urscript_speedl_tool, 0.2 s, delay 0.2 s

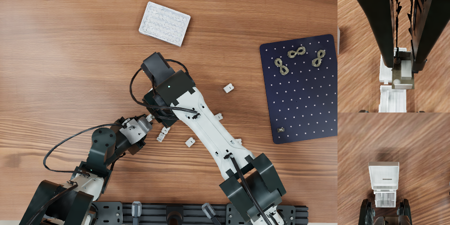R -43 846 -5, -31 91 -28, 65 -1 -76, 10. L -75 878 -26, 62 57 53, 65 0 -76, 19. Camera 894, -1 100 0, 100 1 0

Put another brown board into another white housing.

speedl(in_tool([-0.005, -0.004, 0.014, 0.01, 0.00, 0.02]), a=5) # right
rq_move(239) # right
speedl(in_tool([-0.006, -0.001, 0.006, -0.01, -0.01, -0.01]), a=5) # left
rq_move(241) # left
